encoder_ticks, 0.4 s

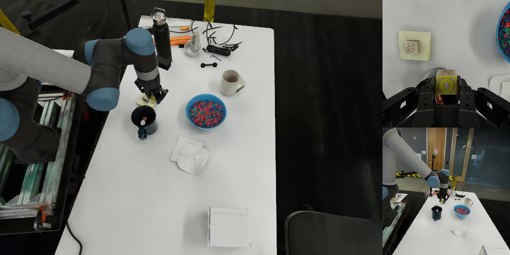R joints -179 -80 125 -134 -90 -59, 446 146 152, -1 0 -100, 87 -50 -1, 28. Camera 558 -362 878, 3 45 -89, 100 -7 0
16,1138,3468,520,1026,1379,28

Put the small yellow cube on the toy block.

130,1131,3539,453,1026,1534,0
